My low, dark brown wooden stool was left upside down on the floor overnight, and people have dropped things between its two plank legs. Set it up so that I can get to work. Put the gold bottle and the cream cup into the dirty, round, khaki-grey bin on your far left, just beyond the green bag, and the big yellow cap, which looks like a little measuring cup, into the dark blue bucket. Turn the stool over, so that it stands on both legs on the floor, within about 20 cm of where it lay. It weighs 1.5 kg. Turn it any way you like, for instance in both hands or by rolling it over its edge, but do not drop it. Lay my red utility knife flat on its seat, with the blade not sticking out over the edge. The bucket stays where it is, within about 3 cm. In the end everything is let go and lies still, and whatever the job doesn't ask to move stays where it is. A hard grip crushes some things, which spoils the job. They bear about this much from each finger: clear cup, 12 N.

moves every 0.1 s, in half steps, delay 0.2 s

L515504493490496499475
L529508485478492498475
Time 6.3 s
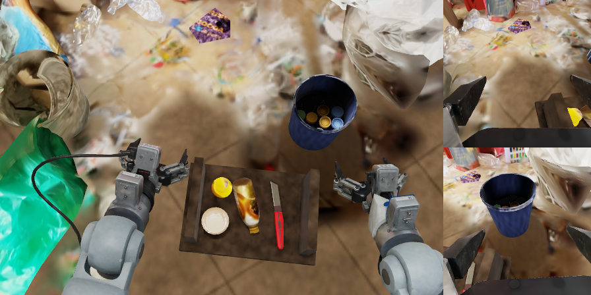C570 R572738328495556583600499506101e592683178 L466737339518557580597503476101e431688192

L553500483470488497482e421506583
L559498483466486497495e335486653
L564510468458490502500e340480693
L571520458450488502500e403490697
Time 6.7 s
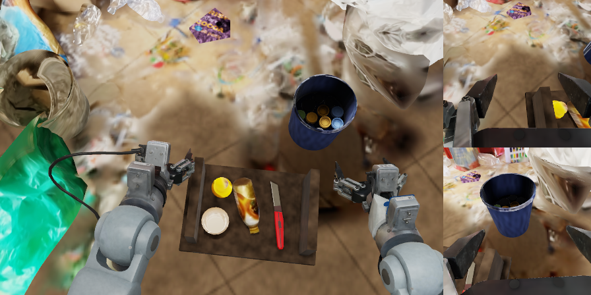C570 R572738328495556583600499506101e592683178 L472738336514568572599496484077e429689199

L568522454444488505500e466504684
L566518456444486505500e520518659
L565512464448486503500e561528627
L566506476456486500500e523490653
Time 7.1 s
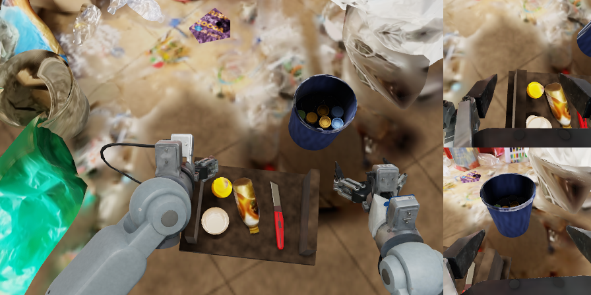C570 R572738328495556583600499506101e592683178 L485742329509589545600491498077e414688232

L559508485462486499500
L539512489464488503500
L532516493466488505500
L533522491464486503500e524442610
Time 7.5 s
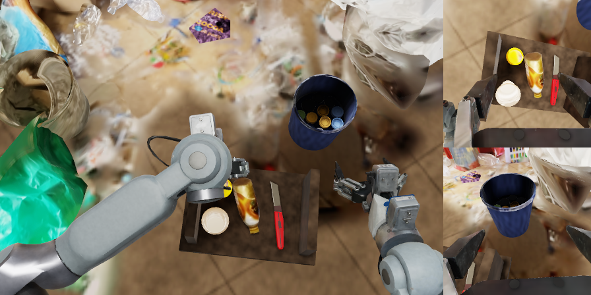C570 R572738328495556583600499506101e592683178 L498743322509598518599489510077e416684260

L533536491468488501500
L533548491472488500500
L530584481482492502500e540506521
L523612484494498503500e531506511
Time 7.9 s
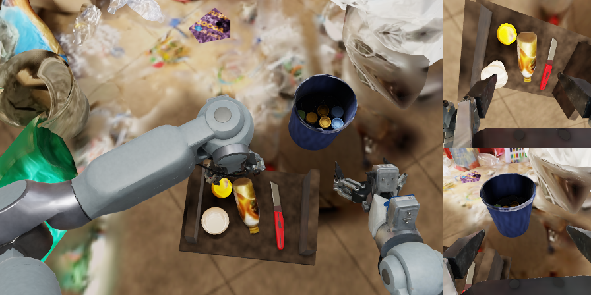C570 R572738328495556583600499506101e592683178 L508750318509599492597493522077e421674280

L505600486
L501572488
L498536496
L497514494e499494506
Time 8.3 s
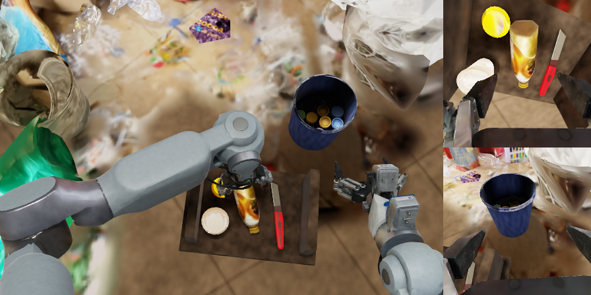C570 R572738328495556583600499506101e592683178 L511767316509599490597494523077e426676282

Le497492508
L496500502
L496500502
hold
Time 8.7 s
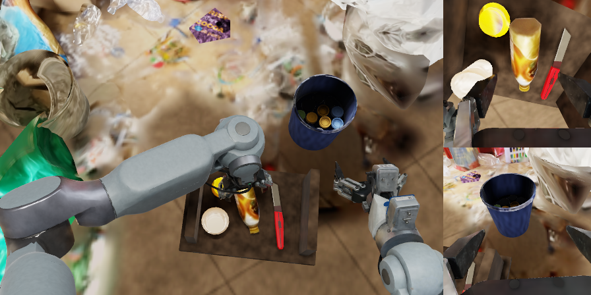C570 R572738328495556583600499506101e592683178 L512770315508599489597494523077e427676282

hold
hold
hold
L502530502
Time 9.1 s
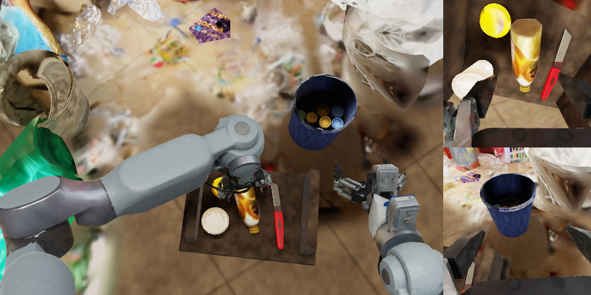C570 R572738328495556583600499506101e592683178 L511770315508599489597495523077e427676282

L506560501500502500500
L505578492
L503580486
L501566488
L501552488
